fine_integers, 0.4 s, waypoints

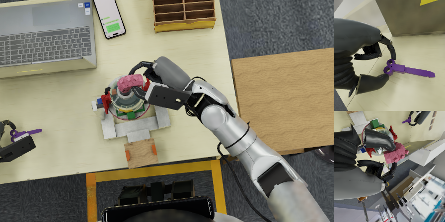R 407 5 324, 1 96 -28, 100 0 5, 25, tips 67 96 114, 67 124 144, 46 91 76, 21 106 83, 1 113 79. L 356 401 52, 2 -24 -97, -99 -10 1, 36, tips 59 -106 103, 59 -147 127, 32 -104 59, 13 -114 66, -8 -116 61. Camera 140 -43 1233, 20 -2 -98, -12 -99 0
40657,478,32428,-13947,-14464,-11024,2511,6661,9629,11399,6701,12412,14371,4573,9050,7567,2071,10579,8308,99,11329,7873,35594,40137,5245,21962,-19833,2658,3613,5932,-10631,10287,5855,-14673,12656,3188,-10367,5909,1289,-11371,6616,-824,-11557,6108

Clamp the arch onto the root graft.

40657,475,32406,-13936,-14455,-11018,0,6681,9586,11470,6690,12382,14362,4577,9058,7552,2071,10579,8308,99,11329,7873,36937,37401,6955,21841,-19438,2798,2343,5937,-10605,10317,5850,-14648,12652,3188,-10367,5908,1289,-11372,6615,-824,-11557,6107
